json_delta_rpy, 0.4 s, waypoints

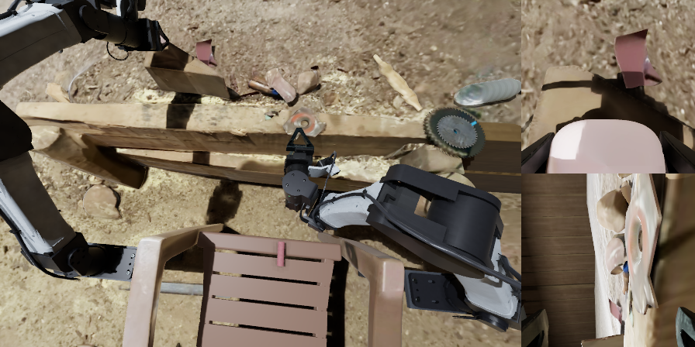R 355 -62 41, 100 -1 -7, -7 -1 -100, 81. L 599 365 148, 69 -9 -71, -6 -100 8, 65. Camera 60 1 564, 34 6 -94, 8 -100 -4

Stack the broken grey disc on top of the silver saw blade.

{"right": {"position": {"x": 0.0, "y": 0.6, "z": -0.1}, "rotation": {"roll": -0.3, "pitch": 0.2, "yaw": 0.4}}, "left": {"position": {"x": 14.8, "y": 19.7, "z": -9.4}, "rotation": {"roll": 4.0, "pitch": -4.5, "yaw": 2.9}, "grip": 0.51}}
